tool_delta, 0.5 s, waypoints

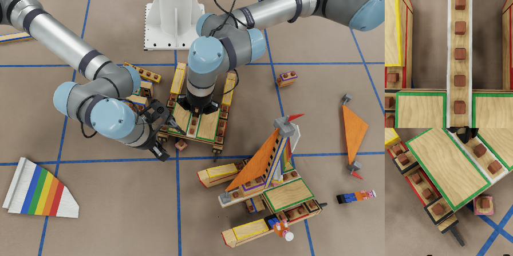R -81 744 274, 19 97 18, 67 0 -74, 82. L 47 736 385, -1 100 3, 98 2 -21, 13. Camera 816, 4 91 41, 100 -5 0

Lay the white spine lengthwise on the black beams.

R500500500500500500499 L522499501500500500487
